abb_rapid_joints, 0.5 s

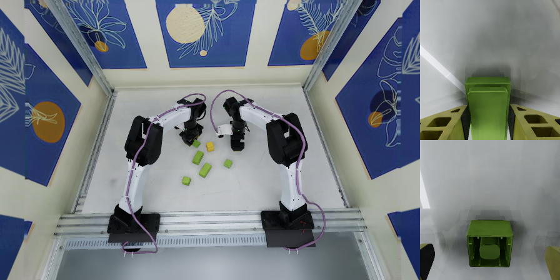R joints 26 124 93 -58 1 -64, 374 -133 23, 2 -1 -100, 100 -2 2, 91. L joints -30 132 105 -63 1 -81, 379 81 14, -2 0 -100, 78 -63 -2, 31. Camera -113 -5 851, 51 0 -86, -2 -100 -1
T_ROB_R: MoveAbsJ [25.7,123.9,93.2,-58.4,0.6,-64.0], vmax, fine, tool0;
T_ROB_R: g_MoveTo 91.3;
T_ROB_L: MoveAbsJ [-30.2,132.2,105.0,-63.2,0.7,-81.4], vmax, fine, tool0;
T_ROB_L: g_MoveTo 30.5;

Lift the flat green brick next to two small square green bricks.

T_ROB_R: MoveAbsJ [20.1,115.5,88.1,-56.4,-14.0,-69.1], vmax, fine, tool0;
T_ROB_R: g_MoveTo 92.2;
T_ROB_L: MoveAbsJ [-29.8,129.0,107.1,-66.1,2.1,-80.5], vmax, fine, tool0;
T_ROB_L: g_MoveTo 18.9;
